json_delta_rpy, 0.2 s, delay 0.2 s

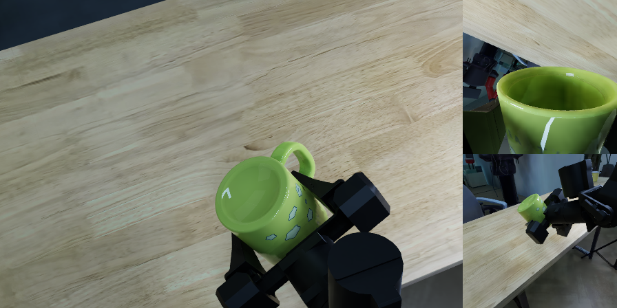R 486 -1 106, 93 7 -36, -21 91 -37, 78. Camera 273 132 721, 41 -17 -89, -38 -92 0

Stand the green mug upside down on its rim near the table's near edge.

{"arm": {"position": {"x": -0.8, "y": 1.6, "z": -12.7}, "rotation": {"roll": 5.2, "pitch": 1.1, "yaw": -2.3}, "grip": 0.84}}
